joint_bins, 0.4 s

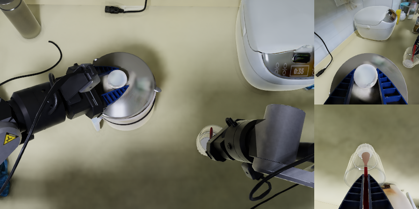R joints 128 -147 -119 -131 121 -66 -56, 320 -166 113, 20 17 -97, -64 77 0, 8. L joints -20 59 -19 -120 -99 -38 -59, 431 79 254, 49 -76 -41, -86 -50 -11, 44. Camera 167 3 874, 31 -2 -95, -1 -100 2

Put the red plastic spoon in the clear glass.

128 128 128 128 128 128 128 0 130 125 126 131 128 130 133 0
